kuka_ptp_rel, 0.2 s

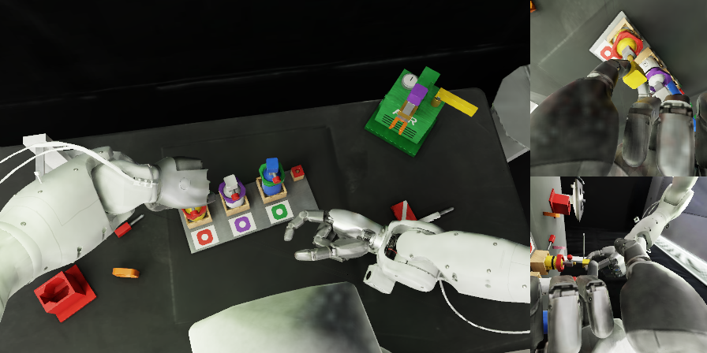R joints 83 -64 -29 110 -27 -6 24, 322 -59 173, -25 97 1, -79 -20 58, 38, tips -54 -71 200, -51 -117 200, -27 -76 100, -7 -79 93, 14 -82 84. L joints 131 -29 -61 91 -114 -28 25, 458 117 149, 27 2 -96, 16 -99 2, 19, tips -44 81 193, -44 109 194, -26 77 98, -6 78 94, 16 80 88. Camera 170 25 1028, 32 -6 -94, -18 -98 0

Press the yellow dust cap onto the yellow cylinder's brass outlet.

R: GRIP(40.4)
L: PTP_REL {A1 -0.54, A2 0.07, A3 -0.05, A4 -0.73, A5 -0.11, A6 -0.38, A7 0.10}
L: GRIP(0.0)
